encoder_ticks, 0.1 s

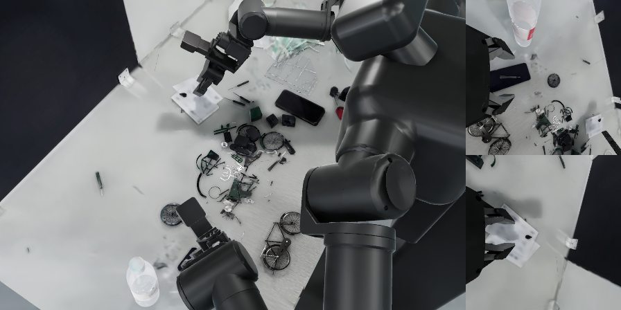R joints -33 -32 34 -86 -60 63 -21, 534 -202 79, 48 15 -86, 29 -96 0, 44. L joints 45 64 15 -140 70 52 24, 251 278 114, 40 -18 -90, -42 -91 0, 80. Camera 28 559 1071, 25 -49 -84, -89 -46 0
1673,1684,2431,1066,1369,2767,1807,44,2563,2778,2216,451,2848,2644,2317,80

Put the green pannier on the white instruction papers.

1717,1606,2454,969,1371,2763,1864,52,2563,2778,2216,451,2848,2644,2317,80
